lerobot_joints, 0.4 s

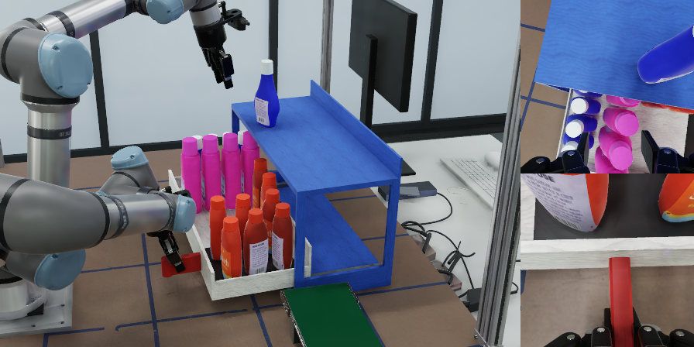R joints 148 -42 66 -126 -106 53, 387 357 66, 31 2 -95, 6 -100 0, 18. L joints -45 -101 -72 -84 82 29, 563 692 407, 25 7 -97, 25 -97 0, 52. Camera 269 -1102 1005, 19 88 -43, 98 -21 0
{"right_j1.pos": 148.3, "right_j2.pos": -42.0, "right_j3.pos": 66.3, "right_j4.pos": -126.0, "right_j5.pos": -106.1, "right_j6.pos": 52.8, "right_grip.pos": 20, "left_j1.pos": -45.2, "left_j2.pos": -100.8, "left_j3.pos": -72.0, "left_j4.pos": -83.9, "left_j5.pos": 81.8, "left_j6.pos": 29.1, "left_grip.pos": 59}

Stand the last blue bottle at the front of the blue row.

{"right_j1.pos": 148.3, "right_j2.pos": -42.2, "right_j3.pos": 66.3, "right_j4.pos": -126.0, "right_j5.pos": -106.2, "right_j6.pos": 52.8, "right_grip.pos": 0, "left_j1.pos": -55.5, "left_j2.pos": -108.6, "left_j3.pos": -49.0, "left_j4.pos": -92.2, "left_j5.pos": 87.4, "left_j6.pos": 5.2, "left_grip.pos": 59}
